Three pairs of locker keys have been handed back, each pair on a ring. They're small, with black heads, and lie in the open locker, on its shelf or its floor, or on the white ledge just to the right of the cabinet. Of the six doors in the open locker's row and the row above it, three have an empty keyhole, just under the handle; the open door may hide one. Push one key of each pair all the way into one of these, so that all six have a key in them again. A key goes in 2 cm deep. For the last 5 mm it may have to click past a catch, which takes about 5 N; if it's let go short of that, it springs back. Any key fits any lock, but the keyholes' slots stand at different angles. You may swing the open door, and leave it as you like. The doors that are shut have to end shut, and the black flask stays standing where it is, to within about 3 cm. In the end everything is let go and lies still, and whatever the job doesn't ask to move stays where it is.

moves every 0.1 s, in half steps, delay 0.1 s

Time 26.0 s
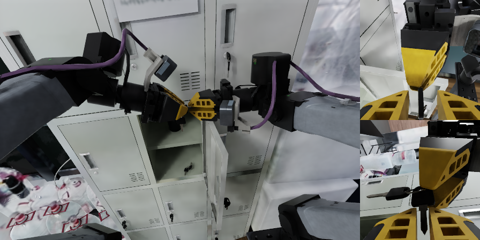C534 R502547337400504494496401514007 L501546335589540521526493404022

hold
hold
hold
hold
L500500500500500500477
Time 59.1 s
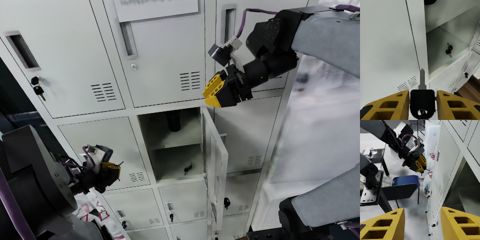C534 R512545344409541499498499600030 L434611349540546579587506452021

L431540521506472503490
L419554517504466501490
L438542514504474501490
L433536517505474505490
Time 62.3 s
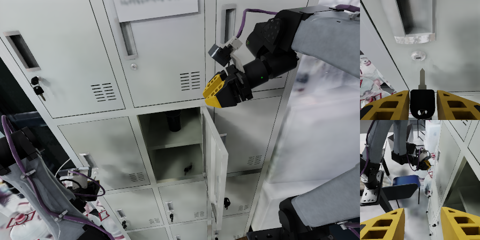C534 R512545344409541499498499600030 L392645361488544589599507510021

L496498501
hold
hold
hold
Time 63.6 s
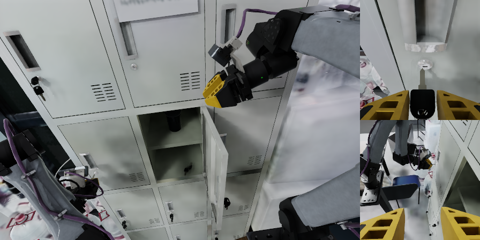C534 R512545344409541499498499600030 L390645363489539591599498513021

L508494503505506497490
L508496501502506498490
L506496501
L504498501
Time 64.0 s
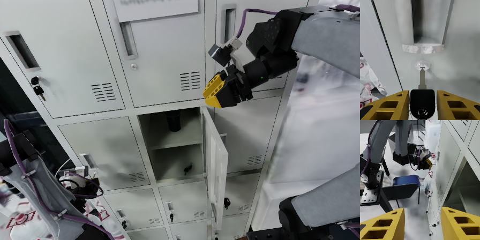C534 R512545344409541499498499600030 L391644364491538592599497511021

hold
hold
hold
hold
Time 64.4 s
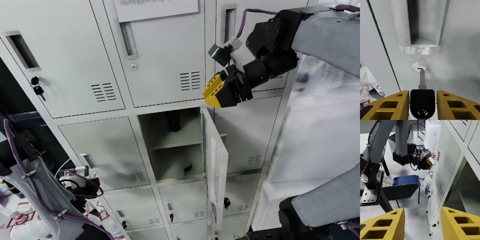C534 R512545344409541499498499600030 L391644364492537592599497510021

L496502499
L494504499
L494504499
L496506499
L500508498
L502510498
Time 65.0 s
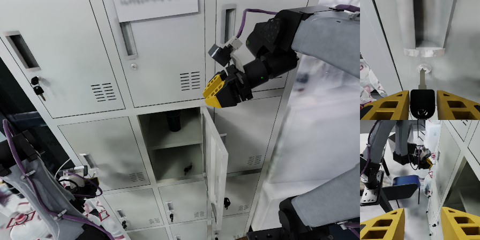C534 R512545344409541499498499600030 L390643364491537593599497510021

L504510499
L502510498
L502510498
L505510497
L505510497
L505508497
L502504498
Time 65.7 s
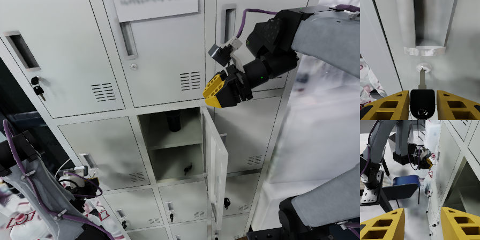C534 R512545344409541499498499600030 L390644364492537592599497510021

hold
hold
hold
hold
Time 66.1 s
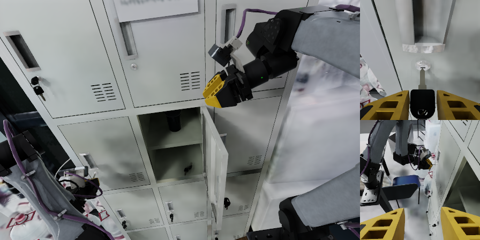C534 R512545344409541499498499600030 L390645364492538592599497510021

hold
L499504504
L501508510502500500490
L500506518
L495500523
L492488531505500505490
L491486533505500505490
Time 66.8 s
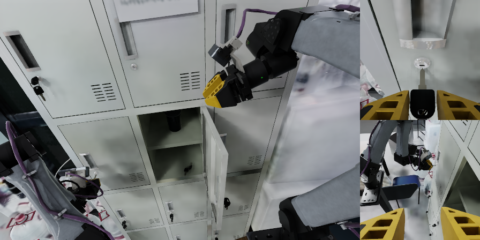C534 R512545344409541499498499600030 L391646365493538592599496509021

L491486533505498505490
L490476545509500507490
L488466555512504512490
L488466555512504512490
L489466553512504512490
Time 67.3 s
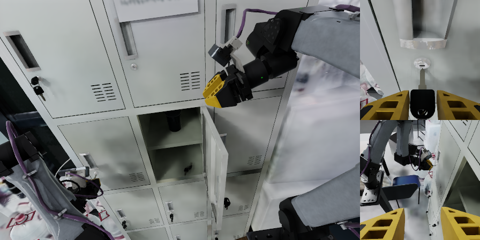C534 R512545344409541499498499600030 L391647365493539592599495510021

L489466553512504512490
L489466553512504514490
L489464553514504514490
L489464553514504514490
L489464553514504514490
L489464553514504514490
L489464553514504514490
L489464553514504514490
L489464553514504514490
L489464553514504514490
L489464553514504514490
L500500500500500500490
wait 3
L502496498
L503494492
L501490492503500505490
L503486492505500507490
L503486492505500507490
L501484496505500507490
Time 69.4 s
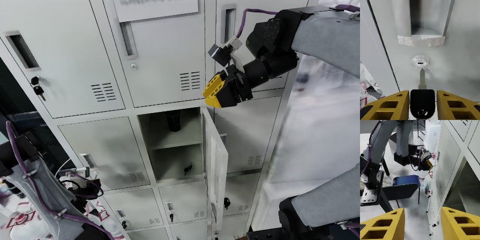C534 R512545344409541499498499600030 L392647364493540592599494510021

L498482498507500507490
L498482498507500507490
L498484498507500507490
L498484498505500507490
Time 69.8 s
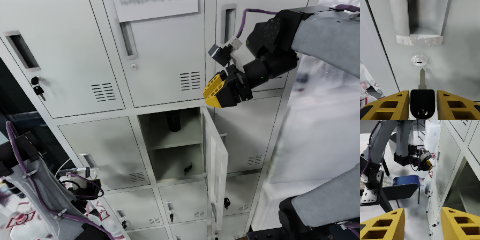C534 R512545344409541499498499600030 L392647364493539592599495510021

L498486500505500505490
L498490500
L498492502
L498496500
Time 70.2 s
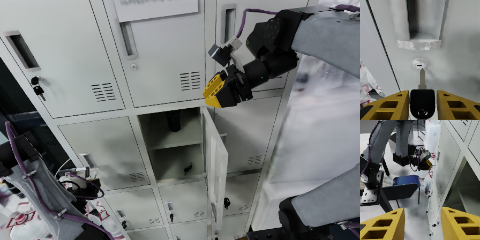C534 R512545344409541499498499600030 L391645364492537593600497510021

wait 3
L500502502
L499502504498500498490
L499504504
L497504506496498497490
L497504506
L497504506
L495504503
L495504503
L495504503
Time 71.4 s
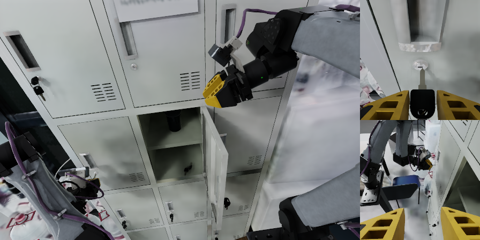C534 R512545344409541499498499600030 L391645364492536593600497509021

L495502503
L495500505
L495496505
L497496506
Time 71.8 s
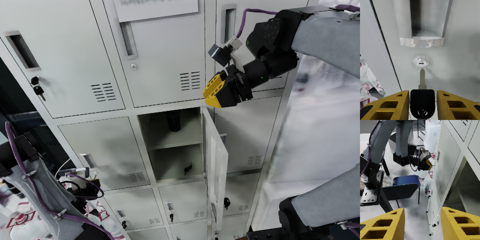C534 R512545344409541499498499600030 L391646364492538592599496511021

L497494504
L498494502
L498494502
L498494502
L498492502
L497490504504500503490
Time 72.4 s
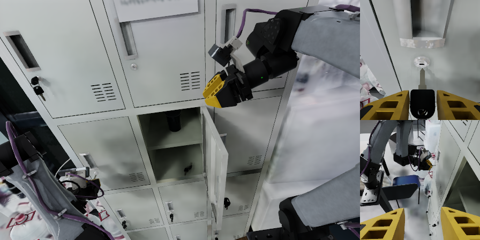C534 R512545344409541499498499600030 L391646364491538592599497511021

L497490504
L500492502
L500492502
L500494502
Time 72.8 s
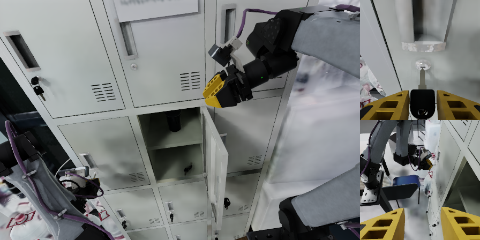C534 R512545344409541499498499600030 L390645365491538592599497511021

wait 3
L502498502
L501500504
L499500506
L499502508
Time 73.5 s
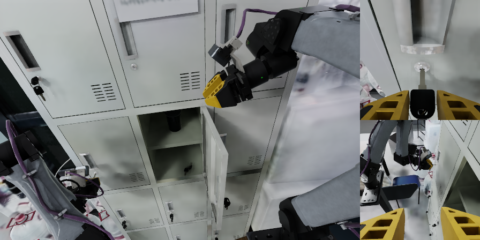C534 R512545344409541499498499600030 L391645365492538592599496510021

L495502509
L494502513
L494500511
L495500509
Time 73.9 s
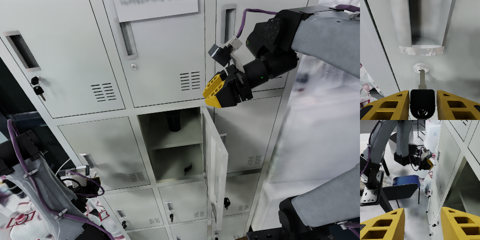C534 R512545344409541499498499600030 L391645366491538592599496511021

L497500508
L497500506
L497500506
L497500506
L497500506
L497500504
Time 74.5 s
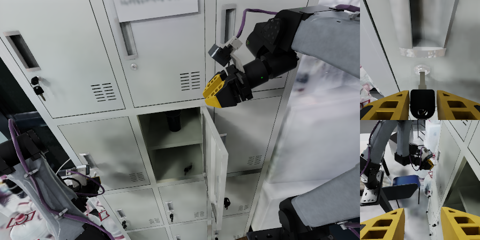C534 R512545344409541499498499600030 L391645366491538592599497511021

hold
hold
hold
hold
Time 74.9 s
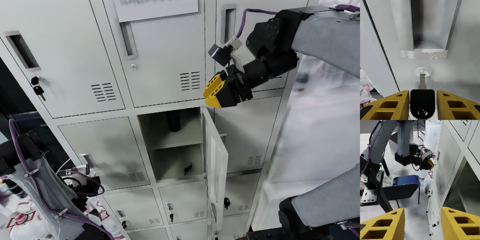C534 R512545344409541499498499600030 L390645367491538592599497511021

hold
hold
hold
hold
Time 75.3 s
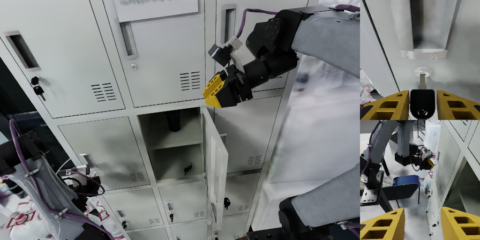C534 R512545344409541499498499600030 L390645367491537592599497511021

L501496510504504501490
L500496518504504501490
L499494520504504501490
L498484526506506503490
L498474532509506507490
L498474528509506507490
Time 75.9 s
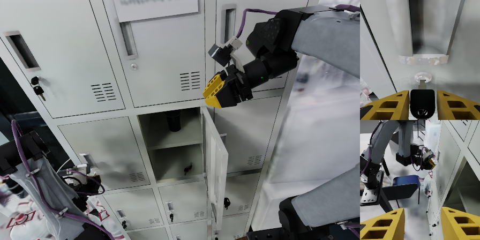C534 R512545344409541499498499600030 L390645369492536593600497509021

L498476526509506507490
L499476524509506507490
L499474524509506507490
L499476524509506507490
L499476524509506507490
L499476524509506507490
L499476524509506507490
L497476524509506509490
L497476524509506509490
L497476524509506509490
L499476524509506509490
L499476522509506509490
L498472526511508510490
L496466530512510512490
L498468530512510512490
L496468530512510512490
L496468530512508512490
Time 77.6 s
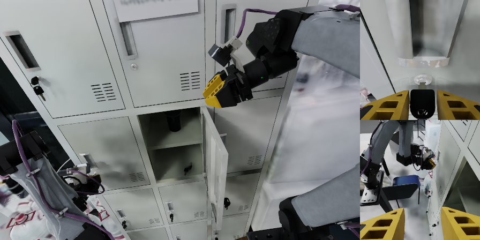C534 R512545344409541499498499600030 L390645370493535593600497509021

L499468524512508512490
L499468524511508512490
L499468524511508512490
L497468524511508512490
L497468524511508512490
L497468524511508512490
L499468524511508512490
L497468524511508512490
L497468522511506512490
L497468522511508512490
L498482512507504507527
L500496502504502503527
L502500500502502502521
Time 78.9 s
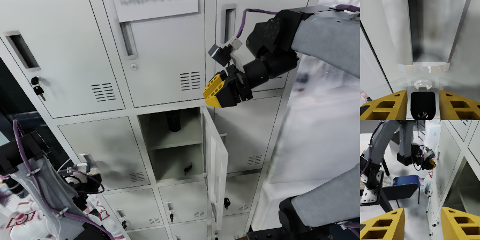C534 R512545344409541499498499600030 L389644371494532594600499507036

L500500500500500500500
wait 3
L501500478
L504498456
L507498434496498497500
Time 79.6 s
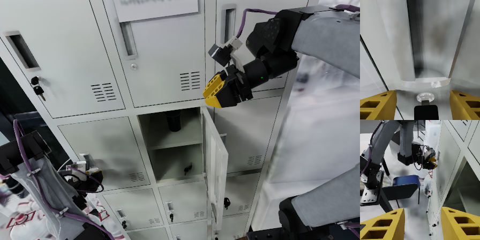C534 R512545344409541499498499600030 L389641372495528596600501505047

L514506417489496490500
L531514405478494485485
L545510405474494484485
L550516416472496484492
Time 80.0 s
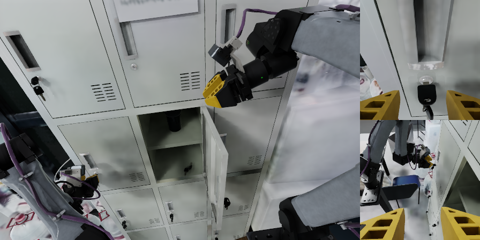C534 R512545344409541499498499600030 L390637362493528596600502506033

L571538441468498483500
L590554464462500483500
L605562474458498484500
L605558482457498488500
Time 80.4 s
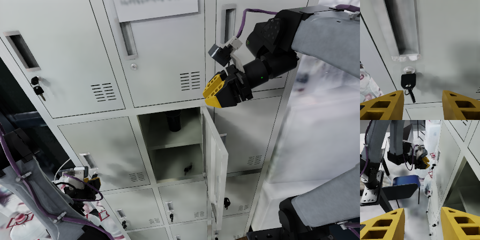C534 R512545344409541499498499600030 L401637360498535594600502502032

L594556477457492492500
L580552473458488496500
L577546472462484497500
L570538475466482497500
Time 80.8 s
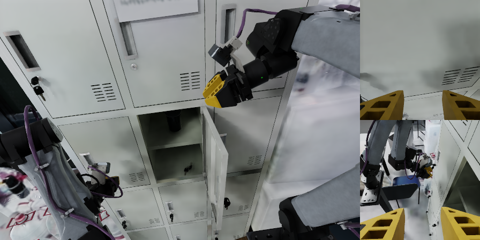C534 R512545344409541499498499600030 L418641363504546589600503495032

L564534477470480498500
L562528478474478498500
L558522478478476499500
L556522475480476499500
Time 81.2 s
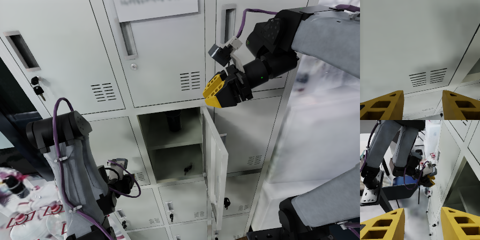C534 R512545344409541499498499600030 L434642366506550586600503491032

L550520475482474500500
L546522474482472500500
L542524474482472500500
L540530471482472501500
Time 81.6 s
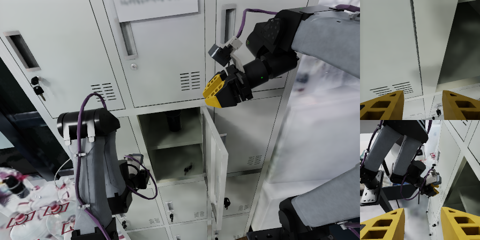C534 R512545344409541499498499600030 L450641369508549587599501490032

L536534475484472502500
L531536480485472504500
L527548480483470506500
L524566473481470507500
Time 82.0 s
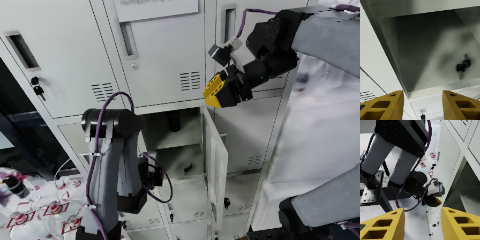C534 R512545344409541499498499600030 L466640372510546588599497490032

L519578466477472509500
L511590463476472513500
L507592465476474513500
L503598462475474517500
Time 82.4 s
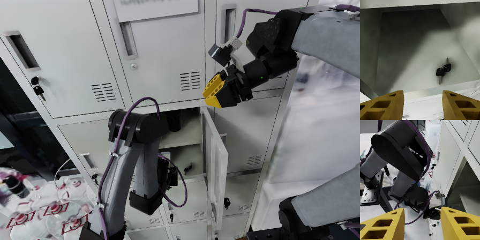C534 R512545344409541499498499600030 L480645373511545589599493491032

L500602460475476517500
L496606459475476521500
L488606458475476523500
L467592459476478525500
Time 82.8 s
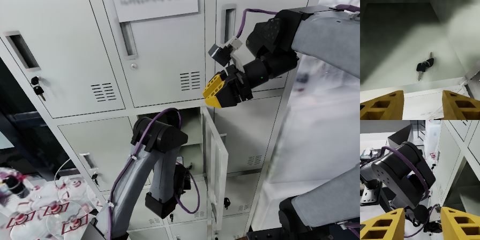C534 R512545344409541499498499600030 L492654372512545589599489492032

L459584460476478525500
L453580461476478527500
L457578464478480527500
L457578460478482529500
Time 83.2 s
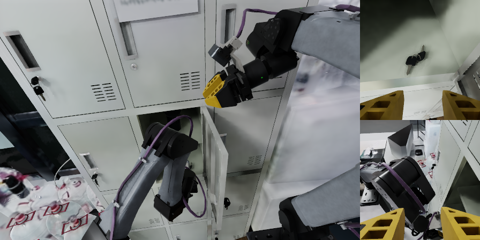C534 R512545344409541499498499600030 L497658372512545589599486493032

L447576460478482529500
L443572462478482531500
L440568463478482531500
L442566464479482531500
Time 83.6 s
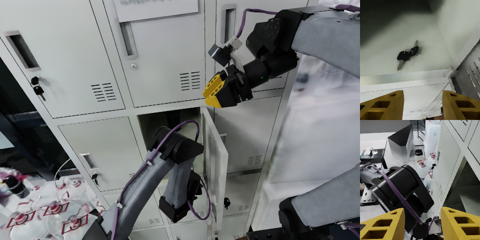C534 R512545344409541499498499600030 L500661372512545588599486494032

L443568462479484531500
L439568461478484531500
L435564463477484533500
L430558466479484533500
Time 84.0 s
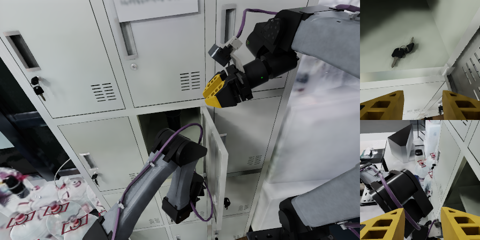C534 R512545344409541499498499600030 L502663371512546588599485494032

L430554466479484533500
L428554464479484533500
L428554464479484531500
L430552466481484532500
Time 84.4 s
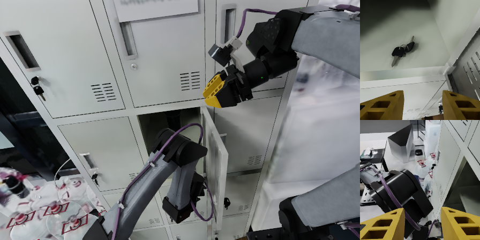C534 R512545344409541499498499600030 L501664371511546588599486495032

L434550467482486530500
L444544470482490526500
L459532476485492520500
L474522486490496515500
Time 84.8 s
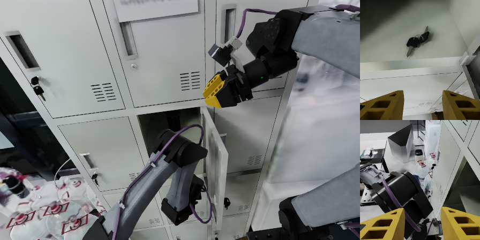C534 R512545344409541499498499600030 L495668368502551586600495500032

L485514492493498509500
L492508497
L498504498
hold
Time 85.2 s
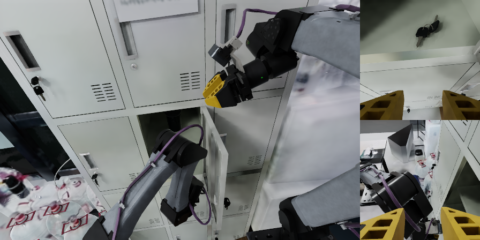C534 R512545344409541499498499600030 L493670366499554584600500502032

hold
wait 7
L499504520498504498500
L495508538496508497500
L493516564494514497500
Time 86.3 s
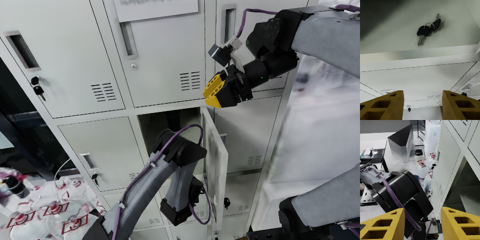C534 R512545344409541499498499600030 L492670367499555584600499502032

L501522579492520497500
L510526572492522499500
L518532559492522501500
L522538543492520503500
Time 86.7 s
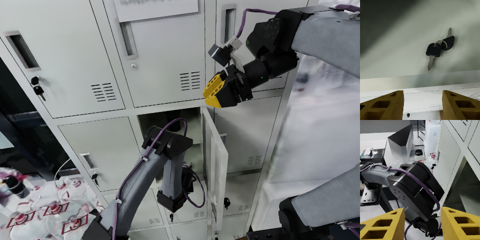C534 R512545344409541499498499600030 L488672382501556583600497501032

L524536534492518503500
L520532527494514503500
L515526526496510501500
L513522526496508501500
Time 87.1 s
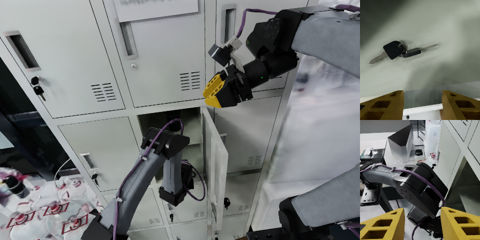C534 R512545344409541499498499600030 L490676387505557582600498496032

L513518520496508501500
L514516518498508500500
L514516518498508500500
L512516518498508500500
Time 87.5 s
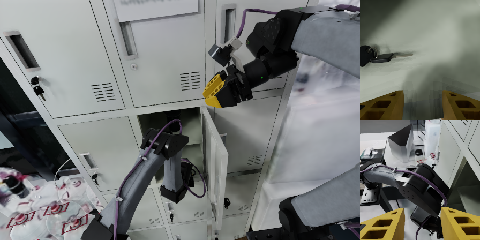C534 R512545344409541499498499600030 L491678389505558581600498495032

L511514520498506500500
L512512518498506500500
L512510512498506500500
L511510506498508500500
